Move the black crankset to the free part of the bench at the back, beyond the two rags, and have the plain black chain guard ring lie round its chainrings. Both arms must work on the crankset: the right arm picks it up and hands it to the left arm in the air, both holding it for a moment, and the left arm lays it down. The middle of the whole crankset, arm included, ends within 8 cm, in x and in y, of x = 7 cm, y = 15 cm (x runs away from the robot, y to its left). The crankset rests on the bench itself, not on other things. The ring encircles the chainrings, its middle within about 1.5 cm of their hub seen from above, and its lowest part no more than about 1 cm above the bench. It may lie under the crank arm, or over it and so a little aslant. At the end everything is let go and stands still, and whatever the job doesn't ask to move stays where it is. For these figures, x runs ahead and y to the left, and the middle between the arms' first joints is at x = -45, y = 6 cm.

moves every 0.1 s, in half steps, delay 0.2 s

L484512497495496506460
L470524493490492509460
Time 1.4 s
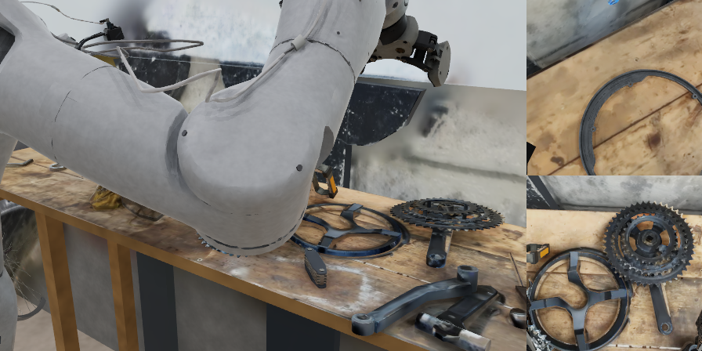C519 R550527441544561566584497446121e495533343 L419549551576556534542497409120e317558495

L459534490484486516460e458466505
L453540490479482521460e449450516
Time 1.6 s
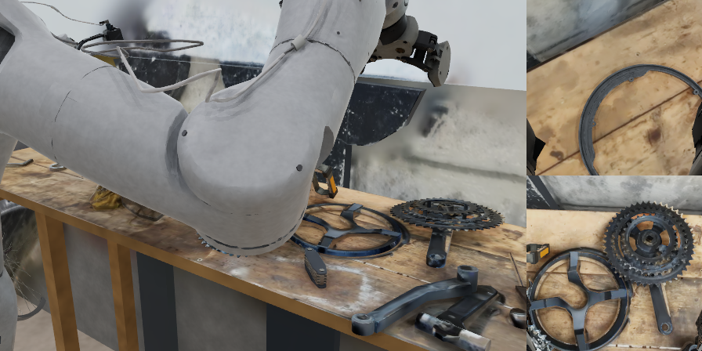C519 R550527441544561566584497446121e495533343 L416552550573560534545496411088e315556495

L453542492481482525462
L459538490480482523477
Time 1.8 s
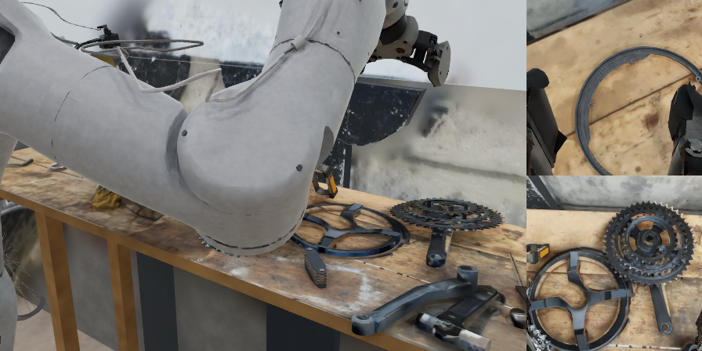C519 R550527441544561566584497446121e495533343 L411556550566567534552492415061e312553496

L466532492479480521492e477444533
L471528495479480521500e475428541
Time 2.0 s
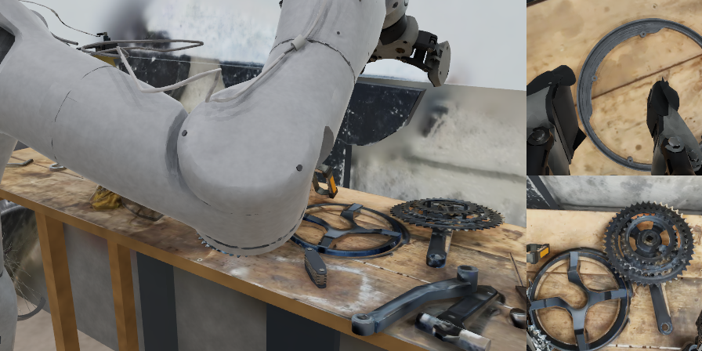C519 R550527441544561566584497446121e495533343 L407560548557576532558490419039e309548498

L470532497481482525500
L472530496478482524500
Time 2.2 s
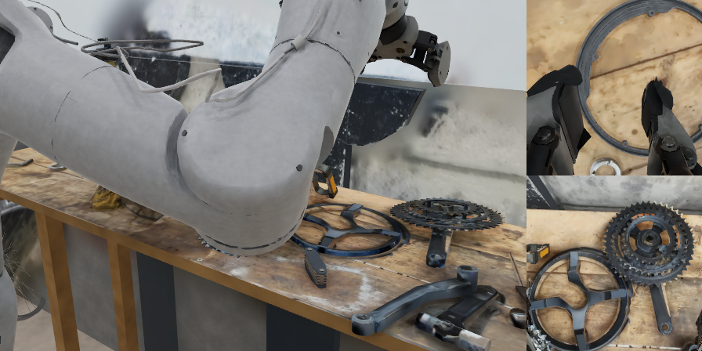C519 R550527441544561566584497446121e495533343 L404563548549582530565489425038e308543502

L476526497479482521500e504436541
L479526498480480523500e503420543
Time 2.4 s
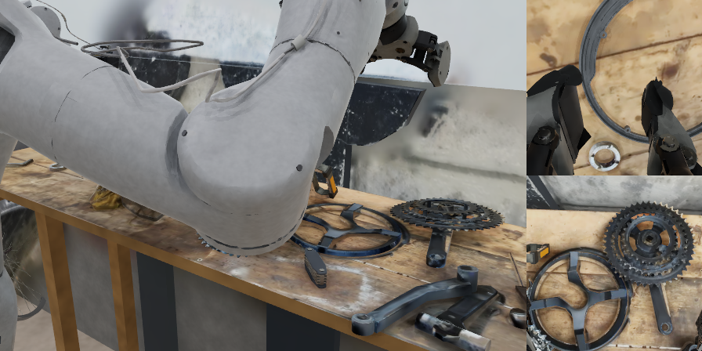C519 R550527441544561566584497446121e495533343 L401567547539588526571489431038e307537506

L477526501481480525500
L479524500480482523500
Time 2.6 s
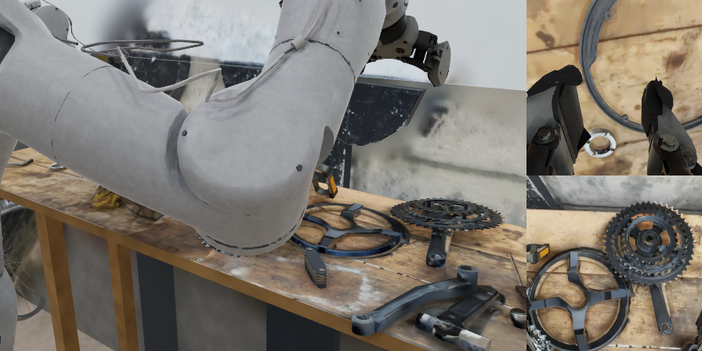C519 R550527441544561566584497446121e495533343 L399570546530593521577489437038e308530510

L482524502480480523500
L484522503482480523500
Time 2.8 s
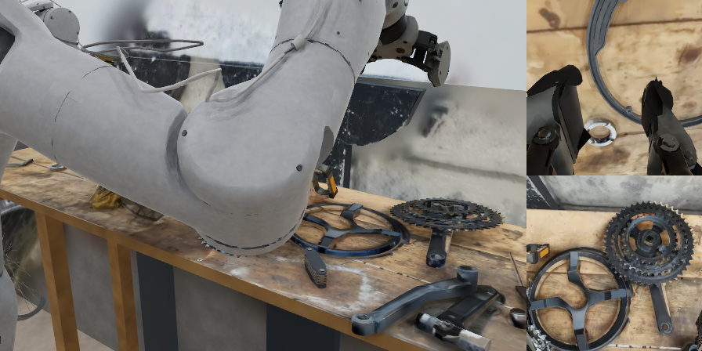C519 R550527441544561566584497446121e495533343 L397573546521597515582491443038e310523514

L489512506492488513500
L494508508496494508500
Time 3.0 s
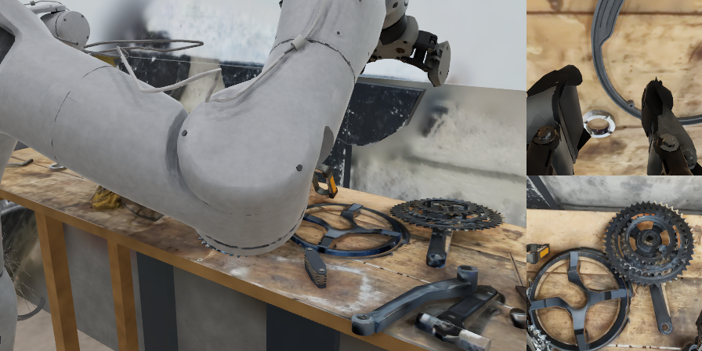C519 R550527441544561566584497446121e495533343 L395577545512599508586494450038e313518517

L497512503495494506500
L498514501495494504500
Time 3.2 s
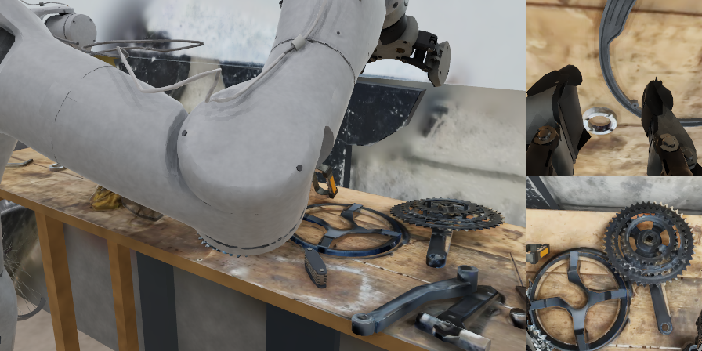C519 R550527441544561566584497446121e495533343 L395577546509599507587496452038e315516518

L499512498495496504500
L499512498495496504500
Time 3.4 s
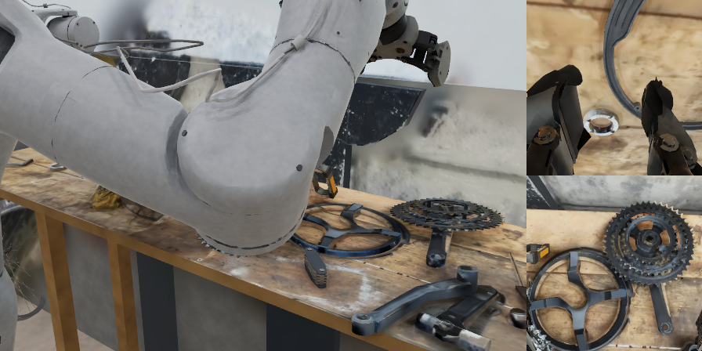C519 R550527441544561566584497446121e495533343 L394579546507600505589496454038e316516519

L500510500497498503500
L499510498497498503500
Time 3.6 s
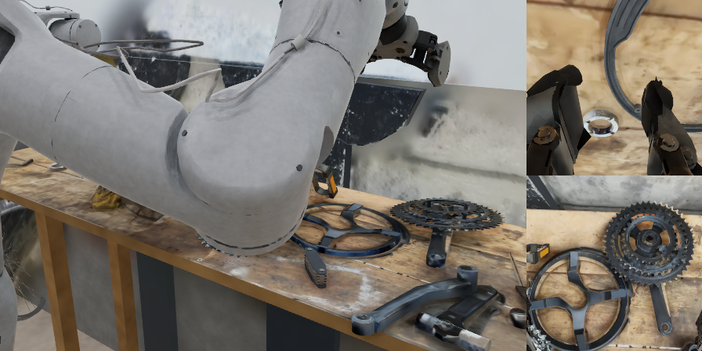C519 R550527441544561566584497446121e495533343 L394580546506600504589497455038e316516519

L499510498497496503500
L500506500
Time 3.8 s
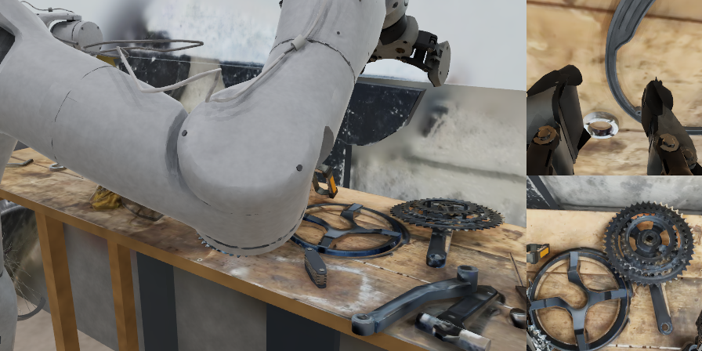C519 R550527441544561566584497446121e495533343 L394581546504600503589497455038e317516520

Le503490503
Le503490501
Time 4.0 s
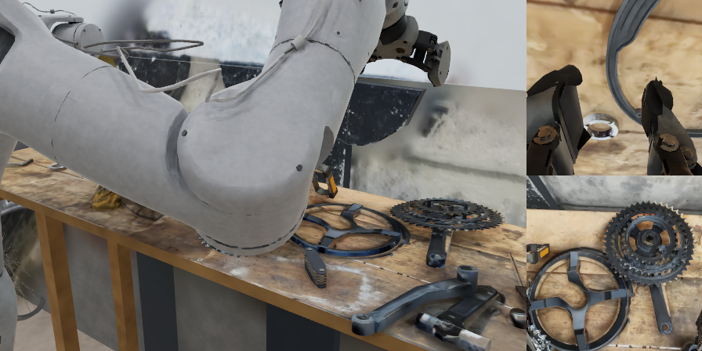C519 R550527441544561566584497446121e495533343 L393582546503600503590498457038e318515520

L499496504
hold
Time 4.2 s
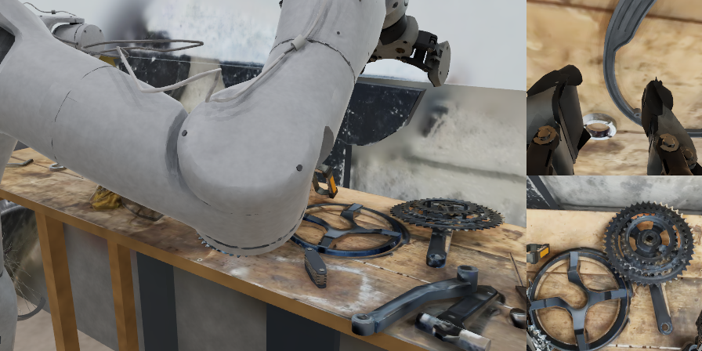C519 R550527441544561566584497446121e495533343 L394582546504600502590498456038e318515520

hold
hold
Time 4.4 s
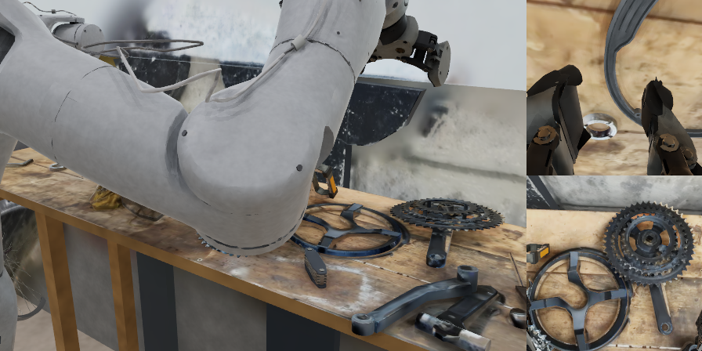C519 R550527441544561566584497446121e495533343 L394582546504600502590498457038e318514520

hold
hold
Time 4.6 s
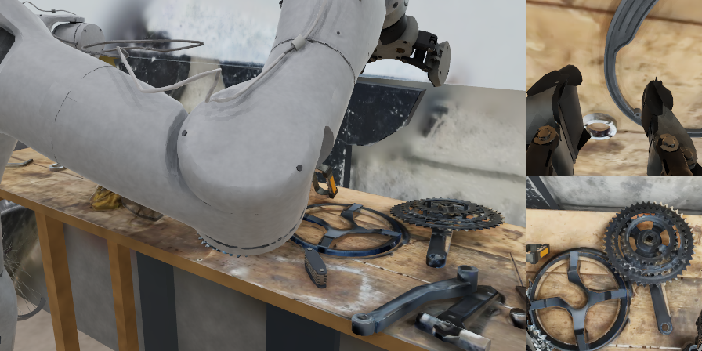C519 R550527441544561566584497446121e495533343 L394582546504600502590498457038e318514520

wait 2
L500504500
L500510500
L499512498
L497514497
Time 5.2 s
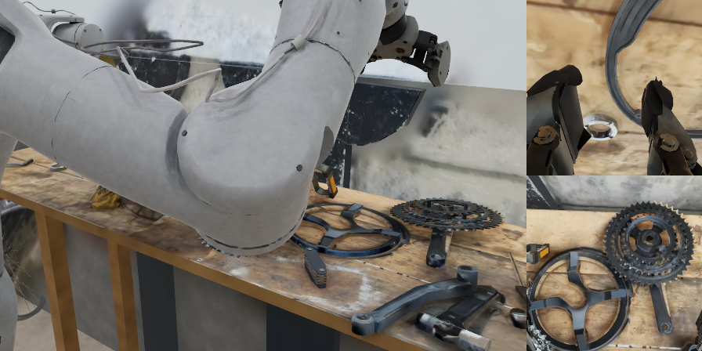C519 R550527441544561566584497446121e495533343 L394583547504600503590498457038e318514520

L499514496
L499512496e503486503
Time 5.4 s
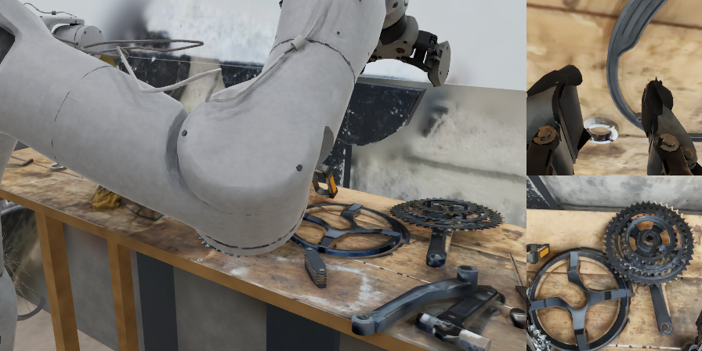C519 R550527441544561566584497446121e495533343 L394584547504600503590498457038e318515520

L499512498e503484503
L497510505
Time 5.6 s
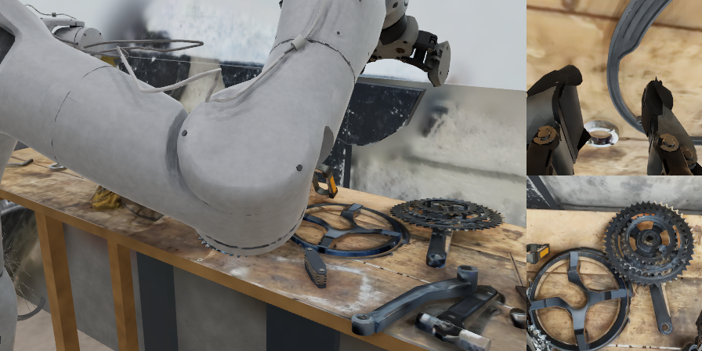C519 R550527441544561566584497446121e495533343 L394585546504600502590497457038e318514520

L500510500498502501500
L499510498
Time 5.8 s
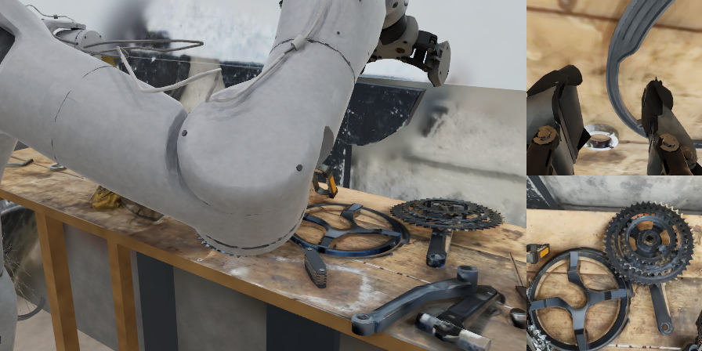C519 R550527441544561566584497446121e495533343 L393586547504600503590498457038e318513520

L501512497
L501512497
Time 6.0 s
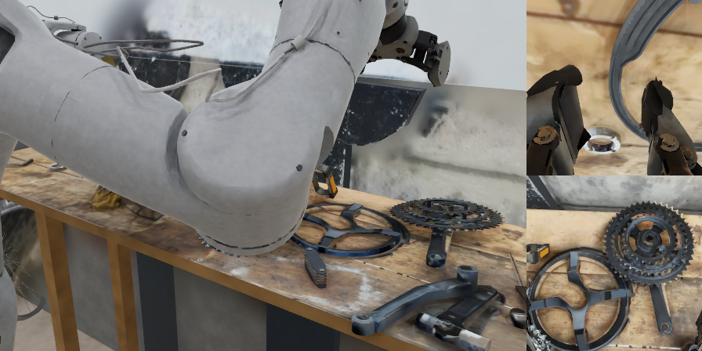C519 R550527441544561566584497446121e495533343 L393587547503600502590498457038e318513520

L503512495
L503514495e503490503
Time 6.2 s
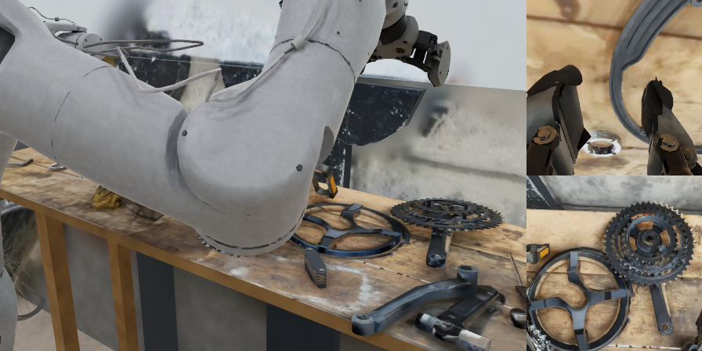C519 R550527441544561566584497446121e495533343 L393588547503600502590498457038e318513520

L501514496e503488503
L499508503
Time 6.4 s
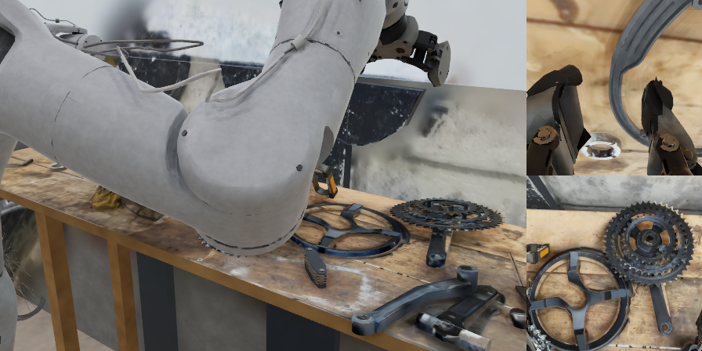C519 R550527441544561566584497446121e495533343 L393589546503600501590497457038e318513521

L499510503
L500500500
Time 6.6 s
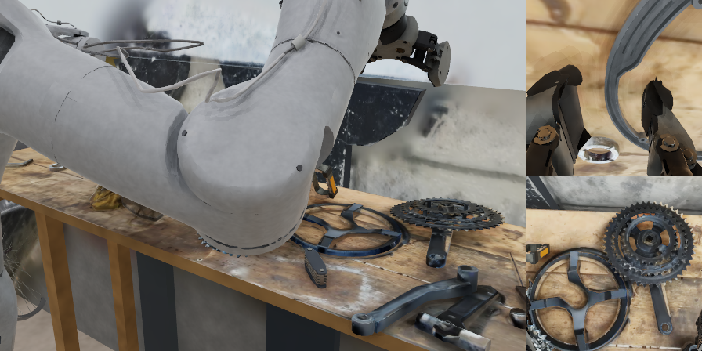C519 R550527441544561566584497446121e495533343 L393590546504600501590497457038e319512521

hold
hold
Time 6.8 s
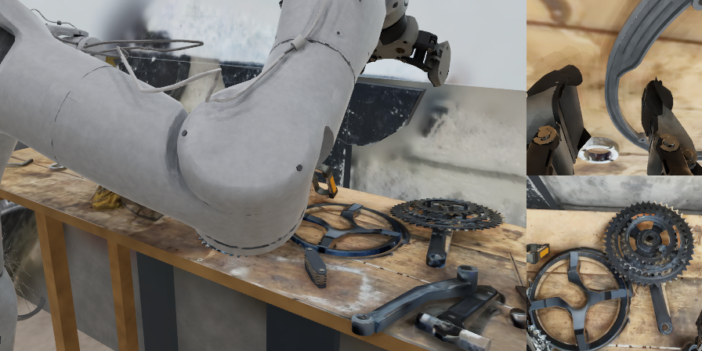C519 R550527441544561566584497446121e495533343 L393590546504600501590497457038e319512521

hold
hold
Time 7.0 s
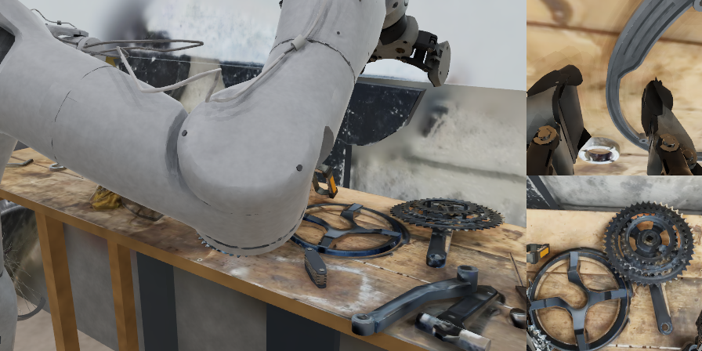C519 R550527441544561566584497446121e495533343 L393590546503600502590498457038e319512521

L499500498500500500462
L500500500500500500462
L502502499498500501476
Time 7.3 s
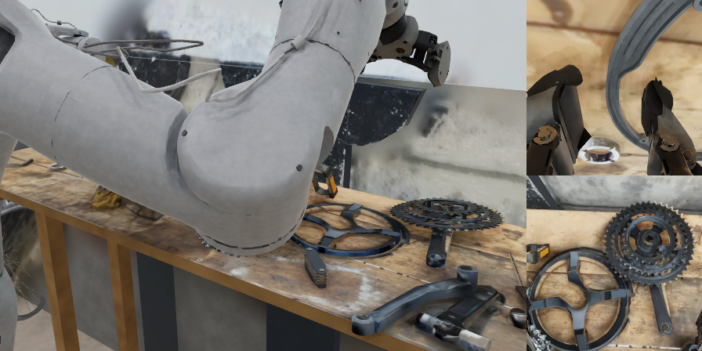C519 R550527441544561566584497446121e495533343 L393590546503600502590498456016e319512521

L502500499499500498493
L502500499499500498493
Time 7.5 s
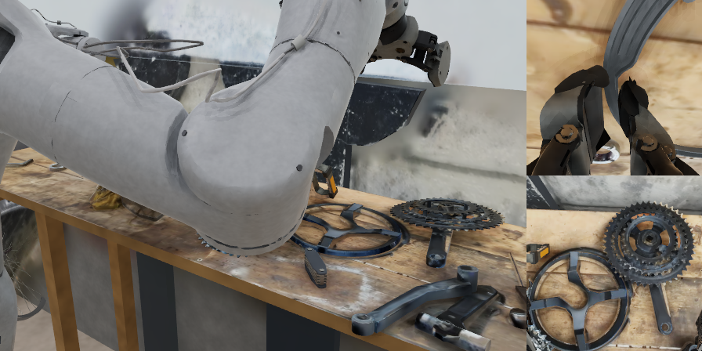C519 R550527441544561566584497446121e495533343 L393590546503600501590498457007e319512521

L499500498500500500493
hold
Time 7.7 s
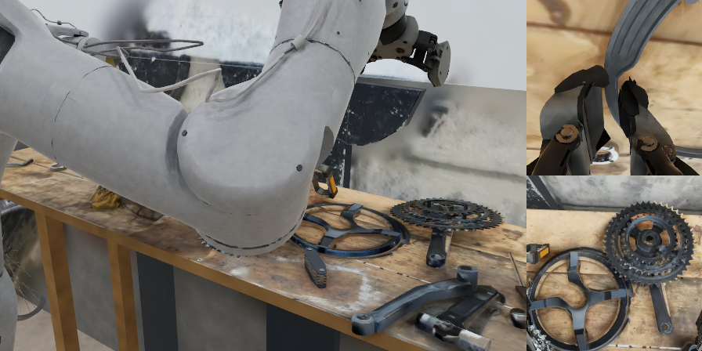C519 R550527441544561566584497446121e495533343 L393590546504600501590497457007e319512521

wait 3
R508510504 L502484499
R514520506498500501500 L503468501
R522538510495502504500 L516446503
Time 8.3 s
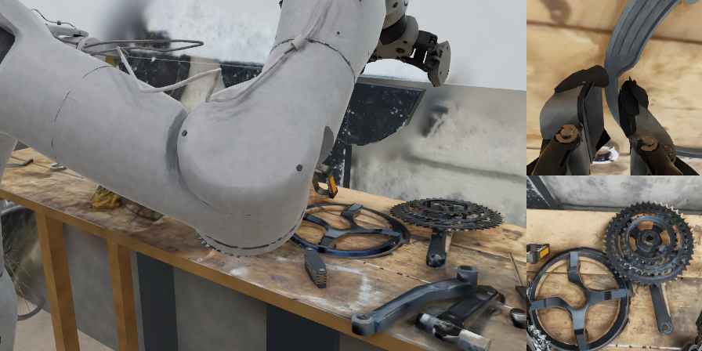C519 R552528441544561566584497446121e495533344 L393588546503600501590497456007e319511521

R528546514493502504500e505492509 L527434500
R519532513e504486501 L525452500
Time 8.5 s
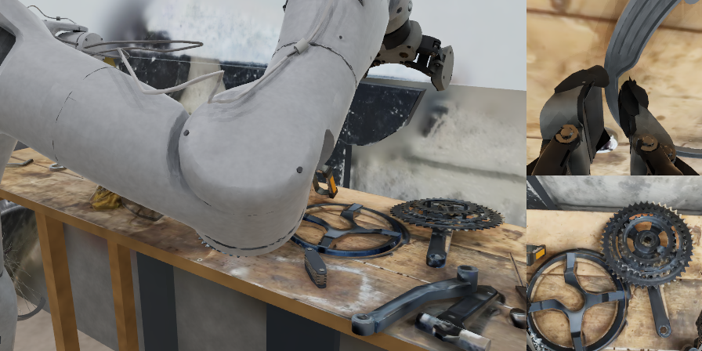C519 R553531441544563564584497446121e495533344 L394584546503600501590498457007e319511521

R521530508494502502500 L535460497501504497493
R526538511494504502500 L546456494e538472515
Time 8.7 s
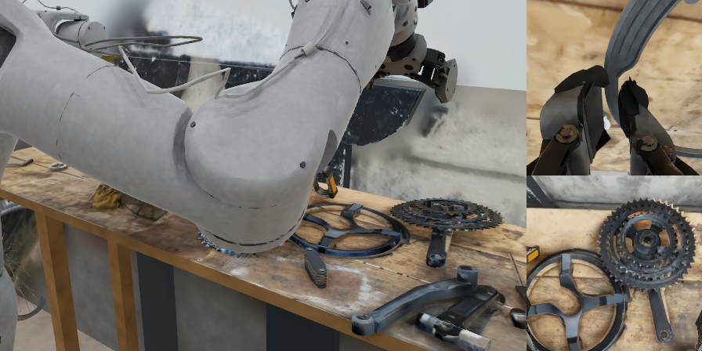C519 R555535443543564563584497446121e496532345 L397579545503600501590497457007e321510522

R518532511 L539464496502504499493e531470513
R518532511495502504500 L542470501504506499493
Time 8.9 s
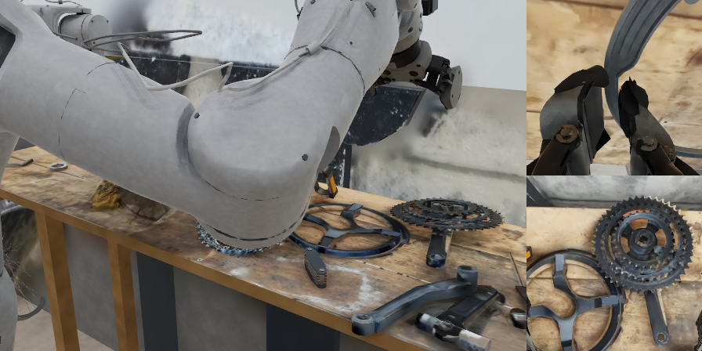C519 R558538444544566561583496444121e496532346 L401575544503600500589497455007e323508523

R525540513491502505500 L557472494502506499493
R516532510493502504500e507490515 L544478494
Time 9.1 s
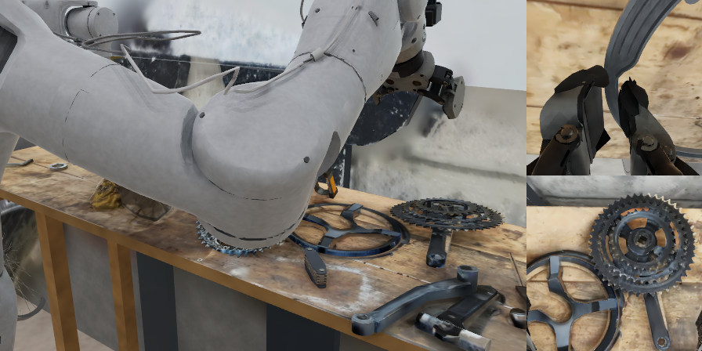C519 R561542445544568559583496444121e496533350 L406572543503600501588497453007e329505525

R518530509493502504500e507488515 L547486496500504500493
R528538508491504505500 L560490491500506500493
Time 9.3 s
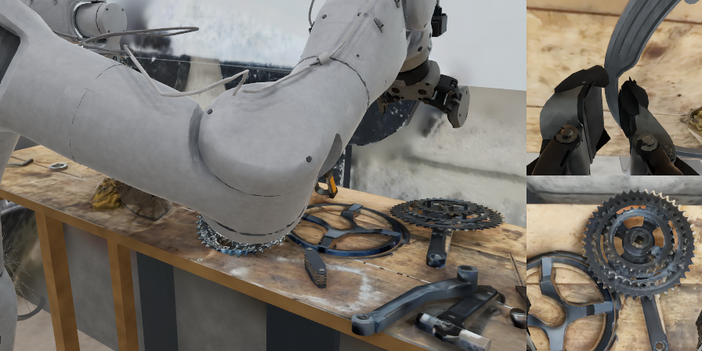C519 R562545446542570558583496444121e497532351 L410570543504600502588498452007e332504526

R520532510493504504500 L548490493e544476507
R518532511493504504500 L546500494500504500493e545476504
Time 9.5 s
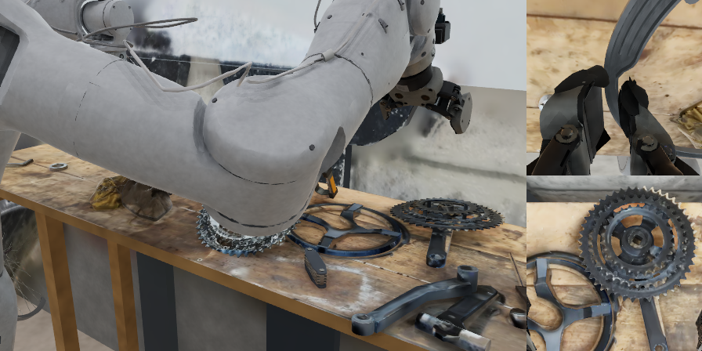C519 R565549447542572555582495443121e498532353 L416569542503600501587498450007e336503526

R525540511489504506500 L560506496503506501493
R515534508491502505500 L546504494502506499493
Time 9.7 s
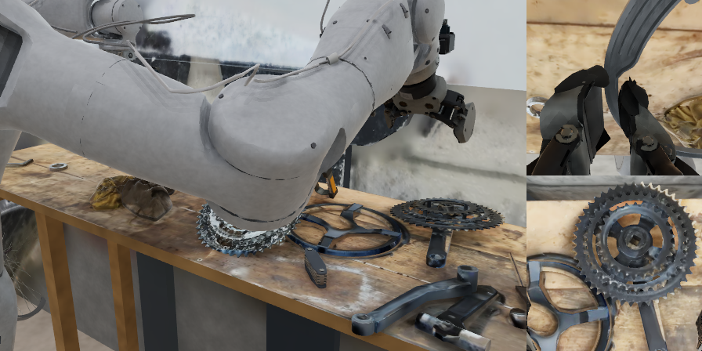C519 R567552448542574552581495441121e498532356 L420569541504600501586497449007e342501527

R516532510492504507500 L544514494502504499493
R524540509488506508500e508482539 L554528493500504500493e556494499
